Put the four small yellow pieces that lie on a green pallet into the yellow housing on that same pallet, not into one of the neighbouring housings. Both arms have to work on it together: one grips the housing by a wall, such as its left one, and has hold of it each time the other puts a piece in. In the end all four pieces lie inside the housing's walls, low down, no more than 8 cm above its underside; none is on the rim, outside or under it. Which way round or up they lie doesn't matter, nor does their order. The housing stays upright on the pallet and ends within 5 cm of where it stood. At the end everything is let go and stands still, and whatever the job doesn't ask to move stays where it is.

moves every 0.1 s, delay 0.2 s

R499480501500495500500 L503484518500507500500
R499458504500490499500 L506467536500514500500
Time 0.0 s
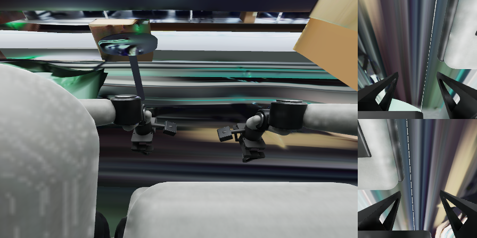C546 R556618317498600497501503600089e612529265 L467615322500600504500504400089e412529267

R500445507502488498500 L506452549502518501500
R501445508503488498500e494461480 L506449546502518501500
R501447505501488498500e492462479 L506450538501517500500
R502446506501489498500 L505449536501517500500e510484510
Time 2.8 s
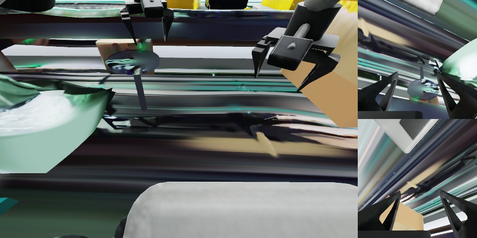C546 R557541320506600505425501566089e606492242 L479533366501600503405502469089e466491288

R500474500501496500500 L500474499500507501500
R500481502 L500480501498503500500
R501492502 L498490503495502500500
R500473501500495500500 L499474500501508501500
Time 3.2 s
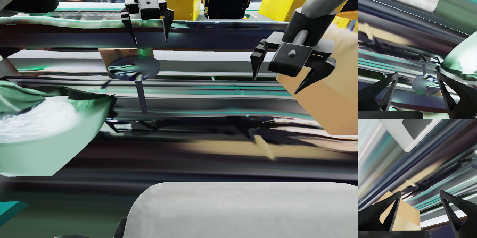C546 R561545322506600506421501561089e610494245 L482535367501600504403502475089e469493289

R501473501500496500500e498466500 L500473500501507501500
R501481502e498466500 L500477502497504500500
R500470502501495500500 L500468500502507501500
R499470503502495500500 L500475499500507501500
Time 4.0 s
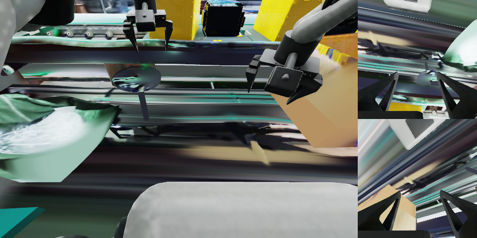C545 R559554323506600507417501556089e607494245 L480541369501600503401501489089e467495295

R500481502 L499477503498503500500
R502471502501496500500 L498468501500500501500
R500473501500495500500 L500475500499501501500
R501482503 L500480501497501501500
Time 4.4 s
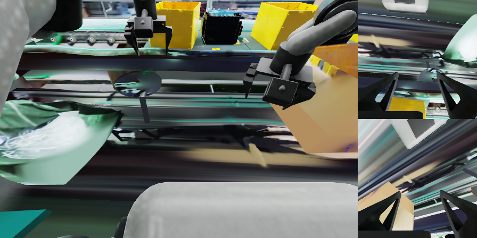C546 R556557323505600507413501550089e605494246 L477544368501600503400501494089e464497295

R501471502501496500500 L500467500500500500500
R500474501501496500500 L499473501497501500500e495470502
R499461502 L500457500502500500500
R501471502 L499468500497501501500
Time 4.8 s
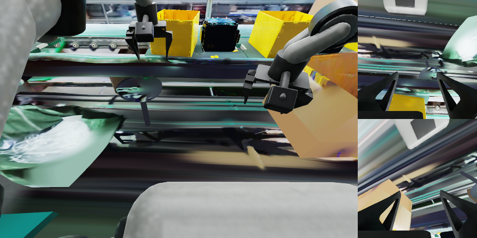C545 R559562323505600507410501544089e609496249 L480547369501600502400501495089e467499296

R500462501 L499458499501499501500
R501471501 L499468500500499501500
R500483501 L499480502497501500500
R502471502 L499469500500500500500
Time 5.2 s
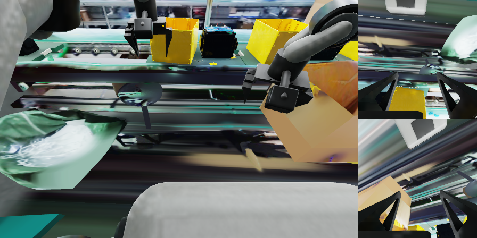C546 R557561322505600508409501542089e607496248 L478545367500600503400500494089e465498294

R500473501 L499474501496500500500
R500461502 L500457500502499501500
R501472501 L500468500500500501500
R500483501 L500480501496501500500
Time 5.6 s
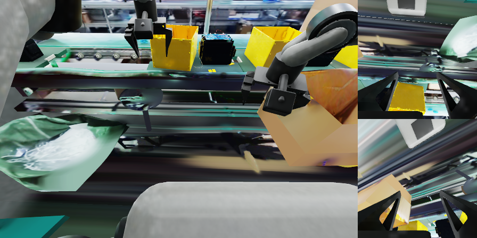C546 R559563322505600509410501544089e608496247 L480545367500600503400501495089e466498294

R501471502 L500469500499500500500
R499474501 L499474501497500500500
R499462502 L500457500502499500500
R501471501 L500468500500500500500
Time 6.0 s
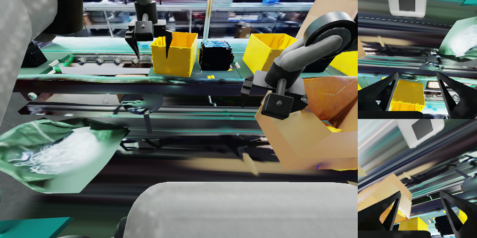C547 R559565320505600508410501545089e608496245 L480546366501600502400501496089e466498293

R500483501 L499480501497501501500
R501471501 L499469500500500501500
R499474500 L499473501497500501500
R500461502 L499457500502499500500
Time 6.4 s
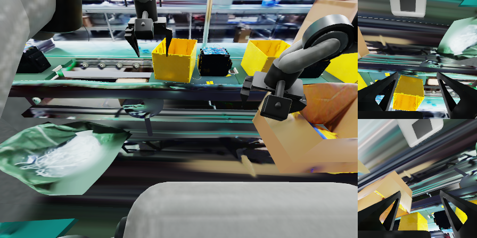C546 R554563326505599509410501543089e603493252 L474542371501600502400501494089e461494298

R500471501 L499468500500500500500
R500483501 L498481501497501501500
R501492502 L499492501496501501500
R498494501 L499498500497501501500
